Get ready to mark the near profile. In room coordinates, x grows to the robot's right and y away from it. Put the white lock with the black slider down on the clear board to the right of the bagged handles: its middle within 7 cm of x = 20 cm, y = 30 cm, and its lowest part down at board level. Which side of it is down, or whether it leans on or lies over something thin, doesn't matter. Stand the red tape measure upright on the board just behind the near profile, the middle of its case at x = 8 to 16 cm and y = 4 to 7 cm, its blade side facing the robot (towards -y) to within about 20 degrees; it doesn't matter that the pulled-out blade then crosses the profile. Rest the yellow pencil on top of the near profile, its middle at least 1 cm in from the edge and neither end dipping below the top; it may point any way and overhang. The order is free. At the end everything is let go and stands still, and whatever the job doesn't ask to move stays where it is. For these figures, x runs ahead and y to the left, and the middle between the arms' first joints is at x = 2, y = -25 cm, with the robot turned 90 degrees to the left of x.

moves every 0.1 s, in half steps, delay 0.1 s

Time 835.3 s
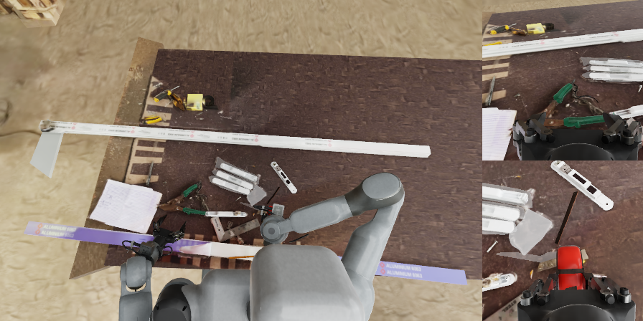C565 R534801320508593536598499479034e606689312 L432786317525560576595500470089e424742173

R488502473e490508505
R495502492
R498502496
hold
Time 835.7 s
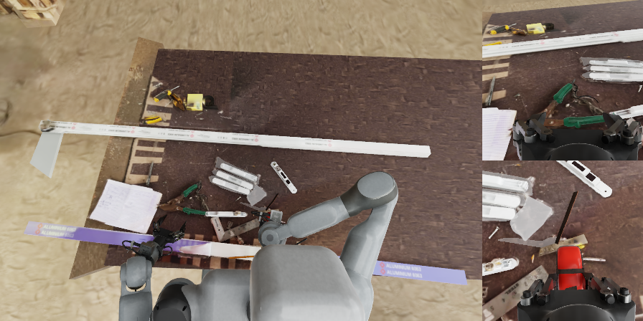C565 R532801315508594534598499479034e603691314 L432786317525560576595500470089e424742173

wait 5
R500508500
R500518500
R502524500
R502524502e506526498
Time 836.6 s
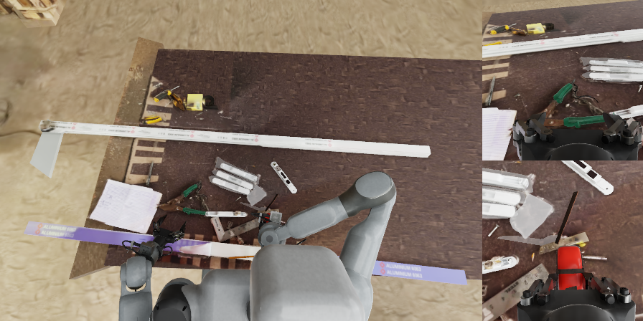C565 R532803314508594534598499480034e603693314 L432786317525560576595500470089e424742173

R502524502e506528498
R502524498
R502520500
R502518502
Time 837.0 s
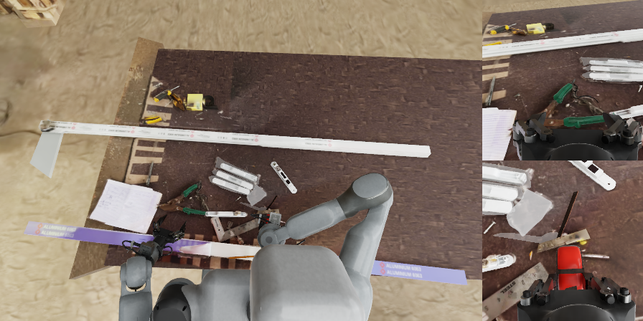C565 R532807314508594534598499480034e603697314 L432786317525560576595500470089e424742173

R500512502
R500510502
R500506504500500500522
R502502504500500500522
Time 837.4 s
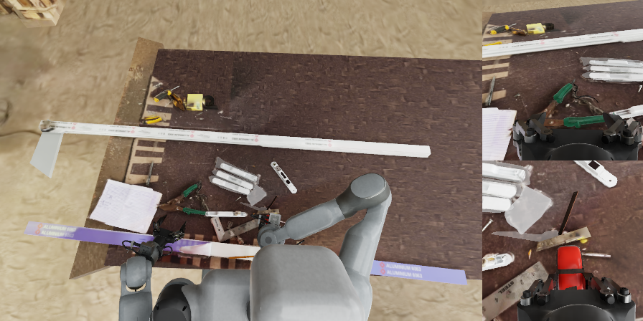C565 R532809314508594534598499480035e602698314 L432786317525560576595500470089e424742173

R502502502500500500520
R502502502500500500506
hold
hold
